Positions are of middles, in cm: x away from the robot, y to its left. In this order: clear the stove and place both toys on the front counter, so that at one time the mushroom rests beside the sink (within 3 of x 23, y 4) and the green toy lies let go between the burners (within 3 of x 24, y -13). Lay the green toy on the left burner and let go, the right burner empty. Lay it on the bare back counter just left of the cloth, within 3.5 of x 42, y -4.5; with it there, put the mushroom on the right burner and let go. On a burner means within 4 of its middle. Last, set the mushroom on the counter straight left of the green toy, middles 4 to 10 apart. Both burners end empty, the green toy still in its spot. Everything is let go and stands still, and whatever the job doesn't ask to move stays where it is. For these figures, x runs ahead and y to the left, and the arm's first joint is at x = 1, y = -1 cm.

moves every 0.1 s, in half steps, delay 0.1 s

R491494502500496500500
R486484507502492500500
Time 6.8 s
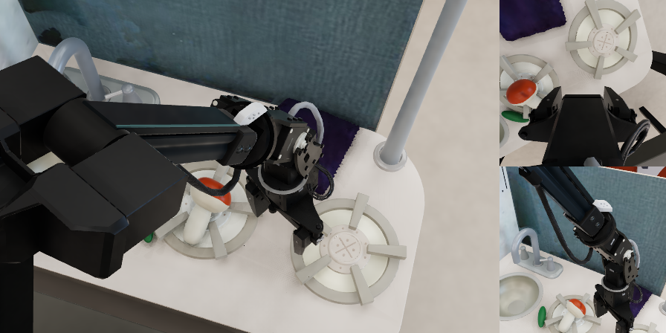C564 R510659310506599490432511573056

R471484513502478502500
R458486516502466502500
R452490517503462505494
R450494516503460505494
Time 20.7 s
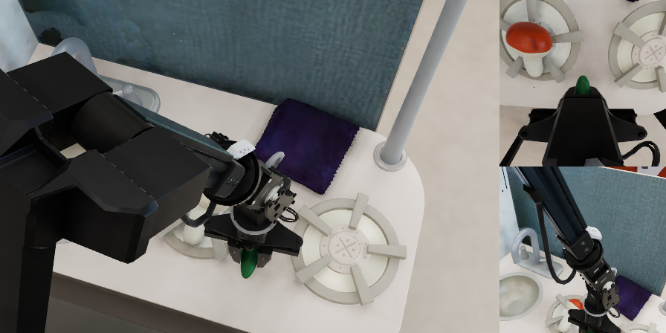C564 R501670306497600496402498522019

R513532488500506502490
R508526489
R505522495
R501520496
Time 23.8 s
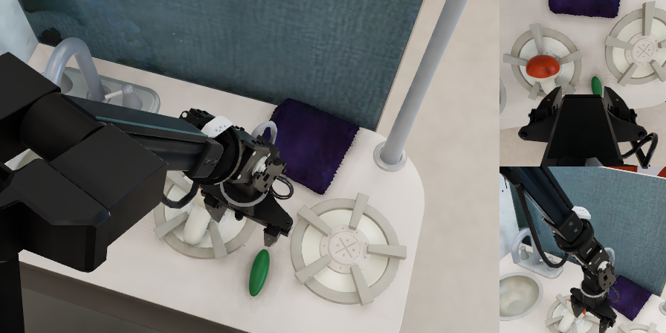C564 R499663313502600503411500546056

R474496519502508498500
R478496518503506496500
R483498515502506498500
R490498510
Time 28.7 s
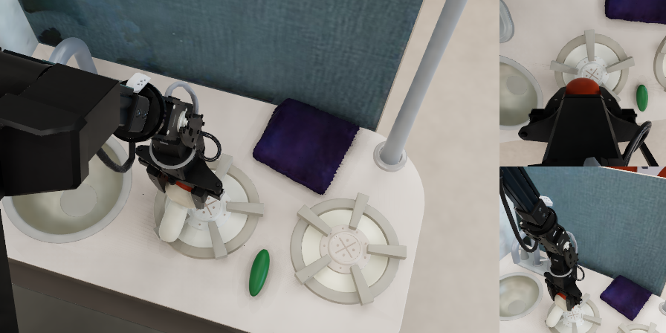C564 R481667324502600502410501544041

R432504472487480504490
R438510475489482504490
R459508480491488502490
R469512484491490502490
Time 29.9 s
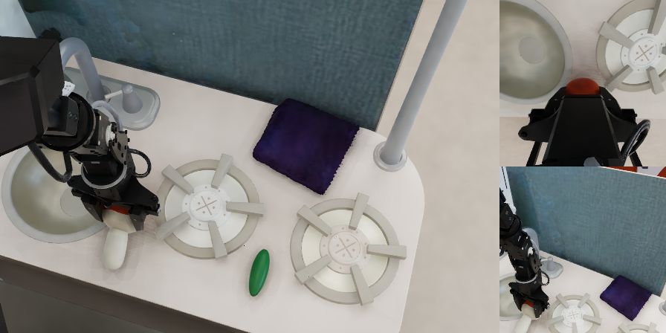C564 R464673318500600493403502525041

R498514489
R498514489
R500508492496502501516
R500504492496502501516
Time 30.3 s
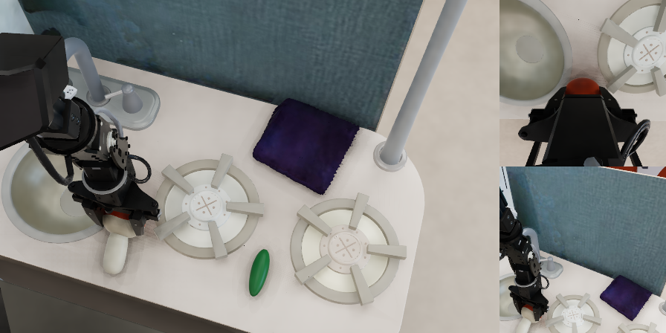C564 R464675318500600492403502525042

R499500494498502500514
R498500491
R499500494
R499500496
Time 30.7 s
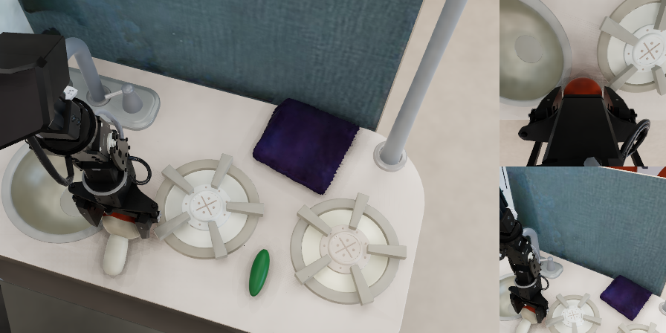C564 R464676317500600492403502526056

R499500494
R499500496
R501500496
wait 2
R500488500
R500474502
R510458502
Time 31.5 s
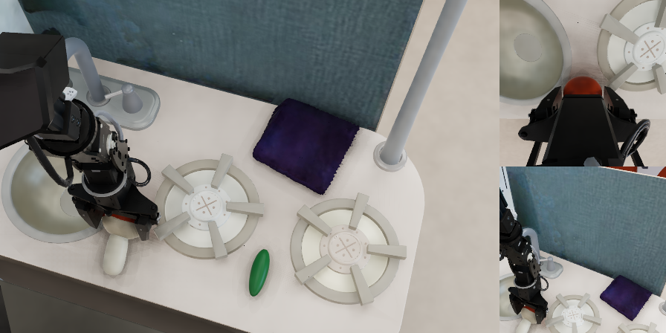C564 R464675317500600491403503526056

R519440508
R540444504506500501500
R559454502508500502500
R573474494504504501490
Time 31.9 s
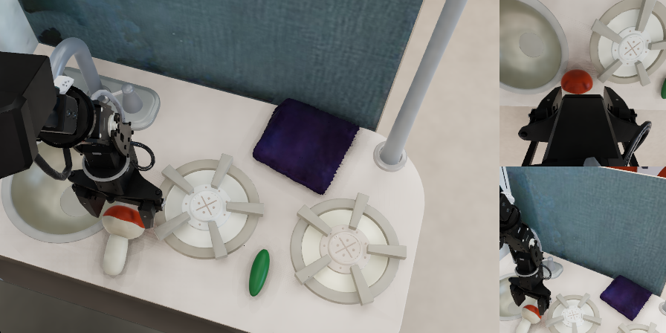C564 R467666317500600492403502524056

R575488493504504501490
R575500493504506501488
R568506495504506501493
R552508496504504501500
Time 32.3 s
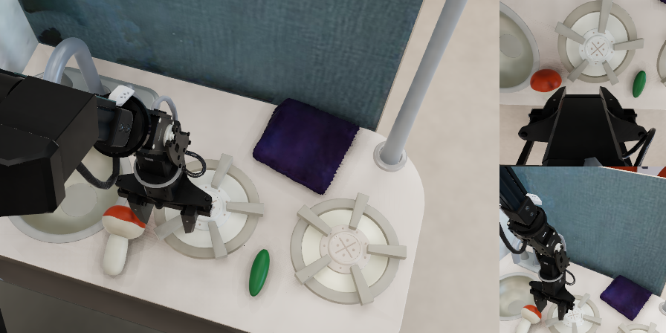C564 R480665314499600493403501524042

R541512500
R535518501
R530518502
R526514503504502501500
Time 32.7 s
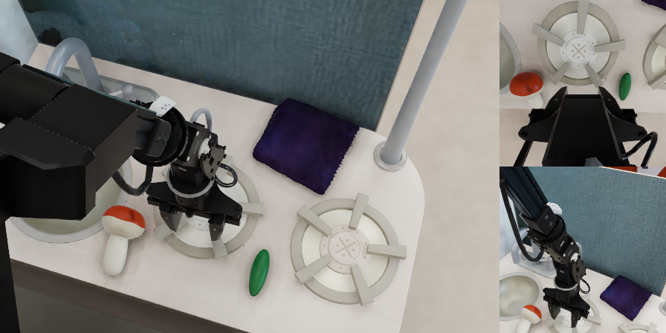C564 R487667313498600493403500525041

R524510505
R515506505
R511508506
R509512506
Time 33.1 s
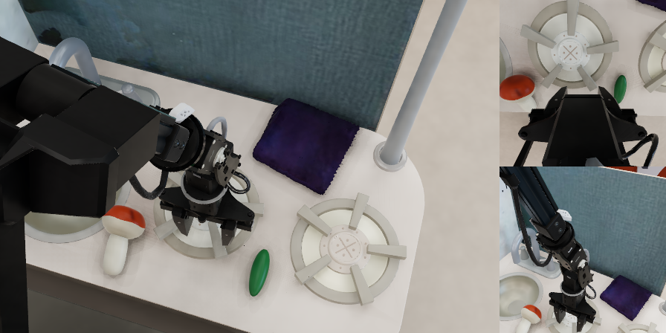C564 R489669313498600493403499526041

R507514505
R507516505
R507510505
R507504507
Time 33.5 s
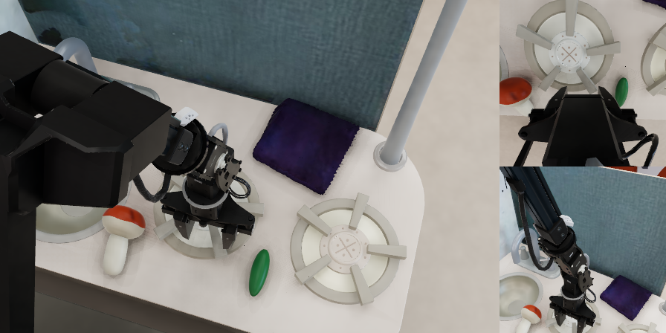C564 R489671312497600493403499526041

R507500507
R507500507
R507500507
R507500507
R505500505
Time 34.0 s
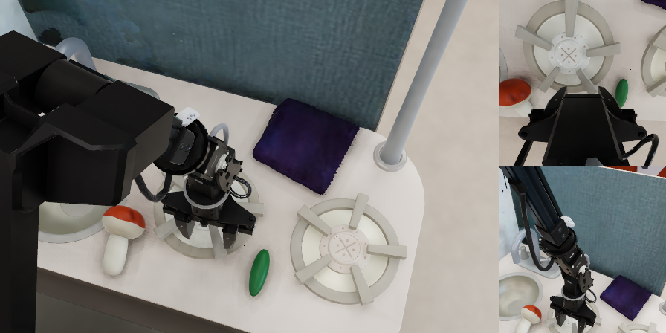C564 R490672313498600494403499526041

hold
R504500503
hold
hold
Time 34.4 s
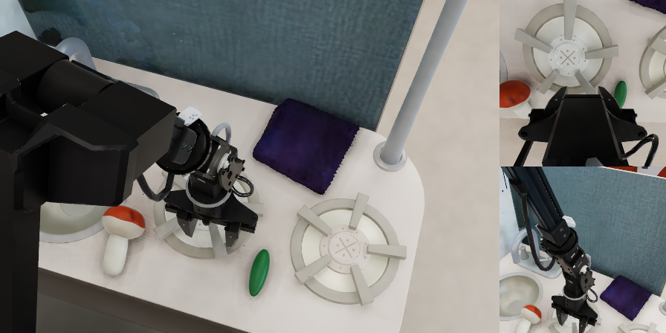C564 R490672313498600495403499526041

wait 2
R507498495
R514498491
R527498479
R538498473
R545504466
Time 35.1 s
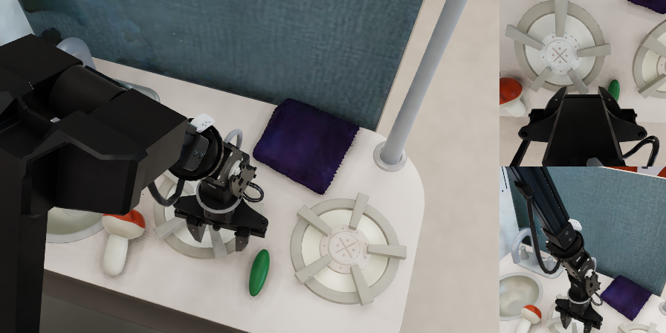C564 R495672311498600495403499524041

R547506467502502502500
R531506476
R524514480
R520518484
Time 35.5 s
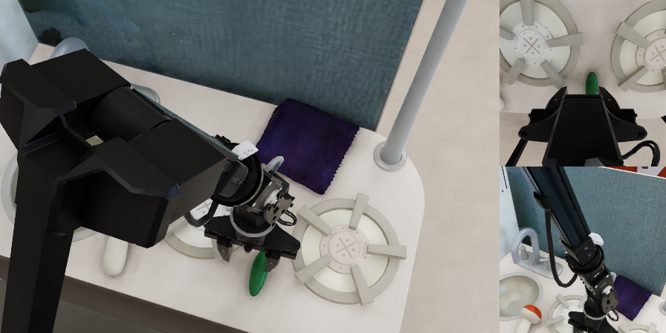C564 R501673306496600496403498525041

R517518487
R510520490
R503520495
R498518498
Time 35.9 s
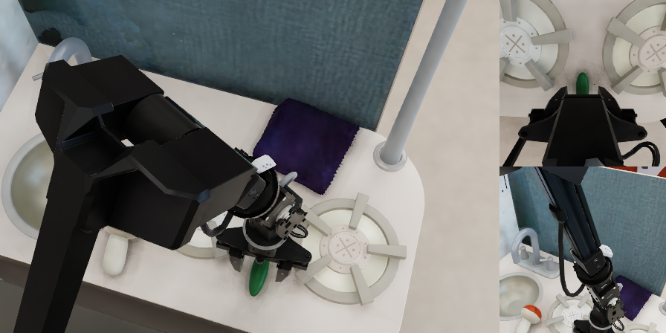C564 R504676304496600496403498525041

R500514498
R500514498
R500516500
R498512500
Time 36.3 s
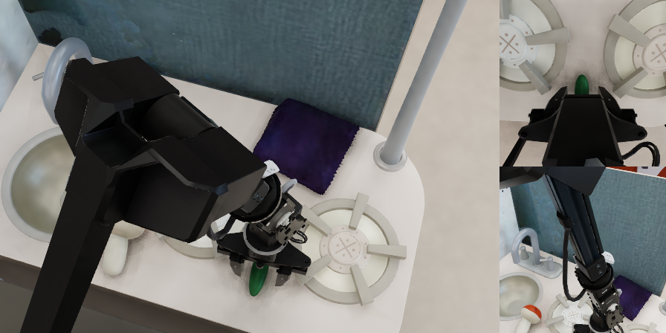C564 R504679304496600496403497525041

R498506500500500502460
R498502500500500500460
R500500500498500500475
R500500498498500500483
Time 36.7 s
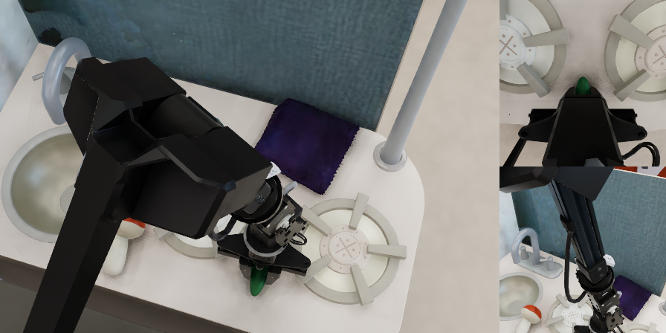C564 R504680304496600496403497525019

R498500498500502500483
R498500498500500500483
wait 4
R498490500
R500480502
R494466511
R489454522500496500490
R475456536500488498490
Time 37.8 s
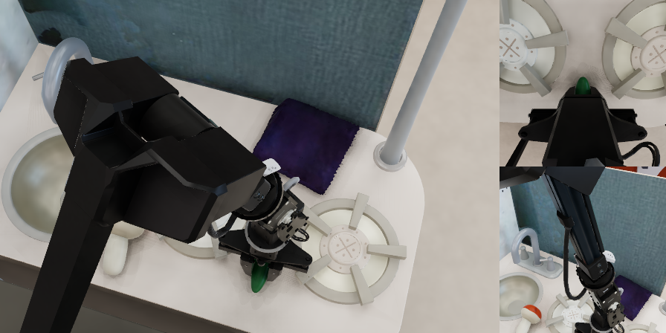C564 R504677305496600497404497527019

R464462546502484498490
R456470555502482498490
R456476556502482498490
R454486556502482498490
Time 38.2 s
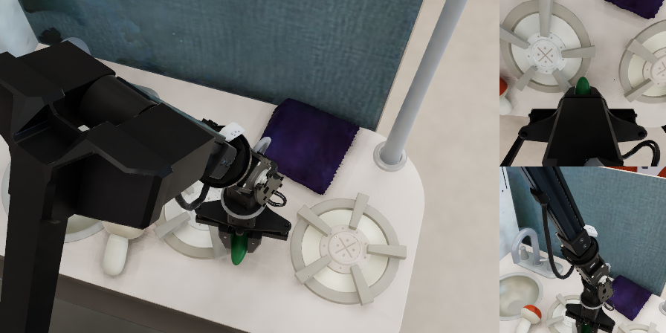C564 R497672312496600496402497518019

R460490557503482496490
R472492537502486498490
R478502530500488500490
R478508528500492500490
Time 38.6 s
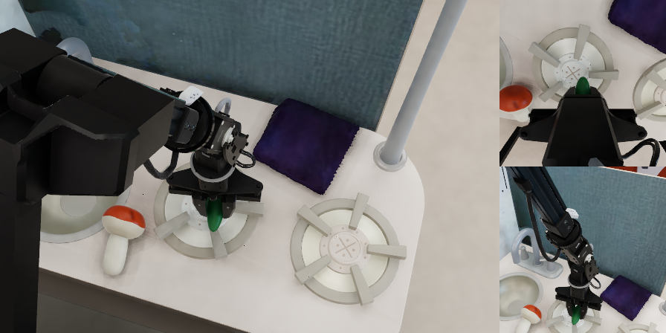C564 R491670321498600497400499509019

R480510527500494498490
R483516515498494500490
R492518511
R497516505
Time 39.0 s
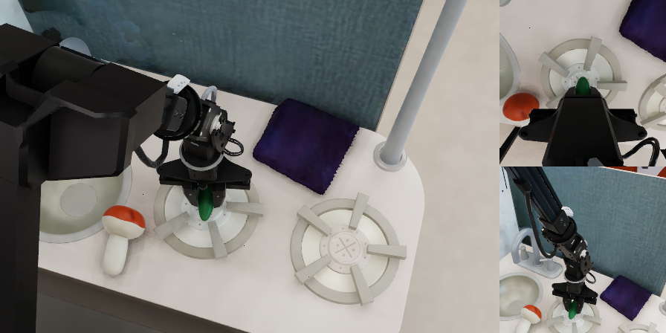C564 R488672324499600497400499506019

R497516504
R499508506
R499510506
R498512508
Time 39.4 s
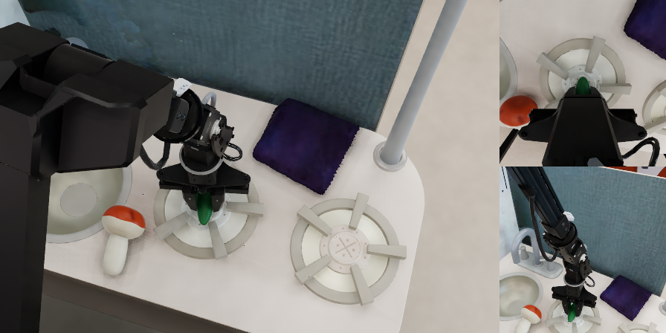C564 R488675324498600496400498506019

R499512504
R499506504502498500523
R501500506502498498523
R499500506502498498518
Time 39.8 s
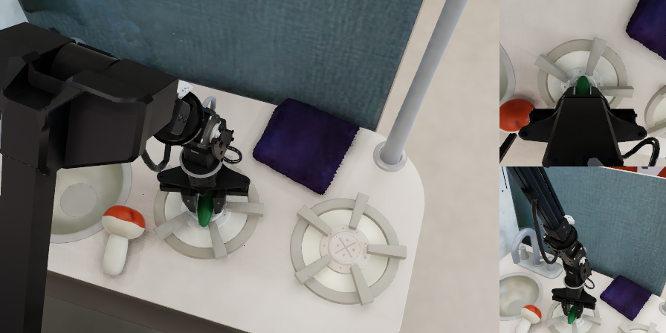C564 R488677324498600496400499506030

R499500506
R499500506
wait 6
R500490500
R500482498
R501472496
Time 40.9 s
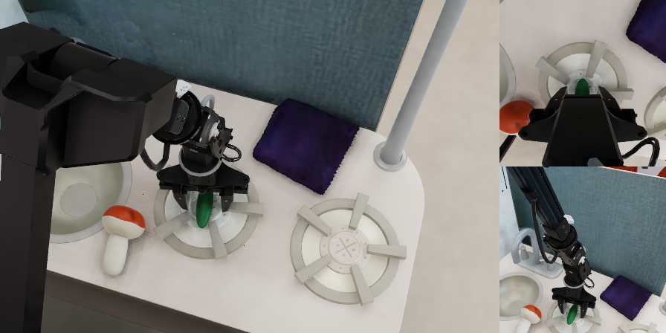C564 R488677325499600497400499505040

R498464489
R498464487
R497472483
R496484487
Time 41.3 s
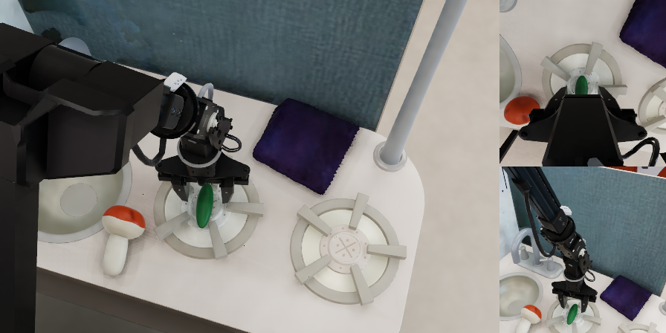C564 R488671325500600499400500505040

R498490489
R498496489
R500496492
R498496491
R498496491
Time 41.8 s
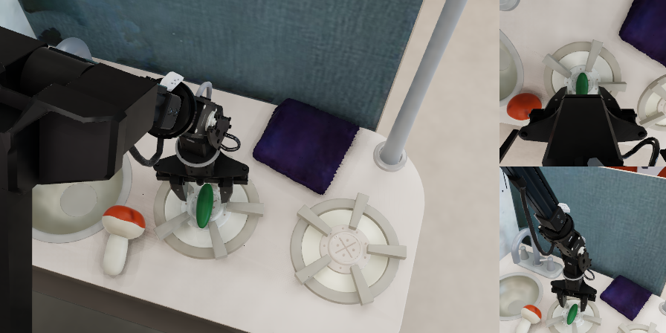C564 R488670325500600499400500505041

R499496496
R501498496
hold
hold
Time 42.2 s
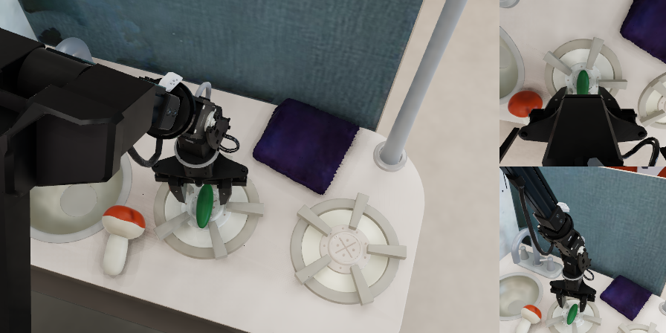C564 R487670324499600498400499505041

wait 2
R502510500500504502500
R500522500498506502500
R500528500
R502528502500506500500
R501524504502508500500
R503522505502506500500
